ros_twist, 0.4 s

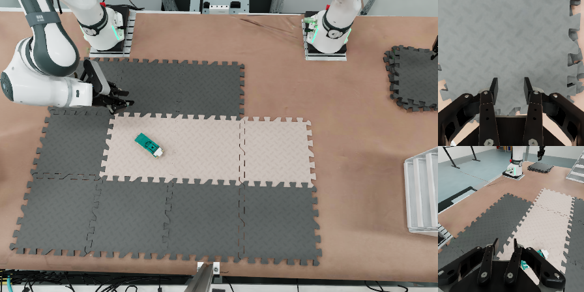R 416 -296 215, -34 55 -76, 86 52 -1, 42. L 144 953 100, 12 -4 -99, -34 -94 -1, 42. Camera 872 45 1041, -32 -2 -95, -2 100 -1

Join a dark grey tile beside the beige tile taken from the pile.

right_twist: {linear: {x: 0.000, y: 0.000, z: 0.000}, angular: {x: 0.00, y: 0.00, z: 0.00}}
right_gripper: {position: 0.042}
left_twist: {linear: {x: -0.069, y: 0.078, z: 0.000}, angular: {x: -0.01, y: -0.01, z: 0.12}}
left_gripper: {position: 0.042}
